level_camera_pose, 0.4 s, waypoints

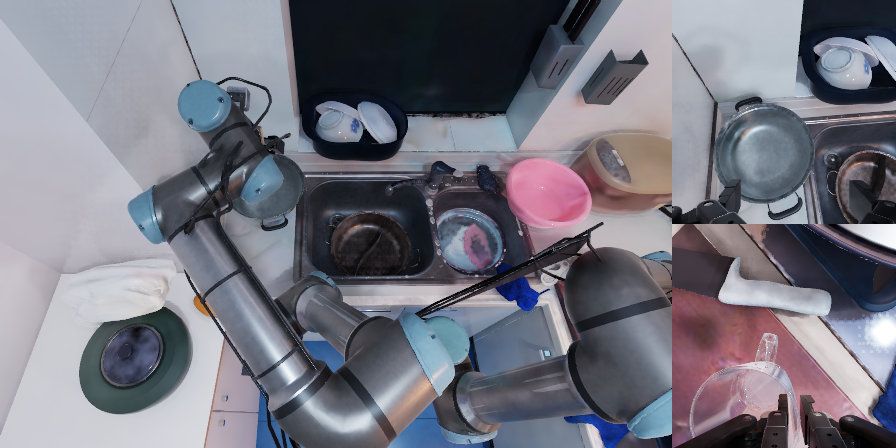R 853 955 167, 6 100 5, -65 8 -76, 13. L -180 642 551, 5 88 47, 100 -1 -8, 88. Camera 1004, 1 87 48, 100 -1 0
R713739292506600505435508424013 L455660388505588547600499492088

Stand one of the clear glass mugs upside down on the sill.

R714734292506600505435508424000 L490669387523585547595490471088
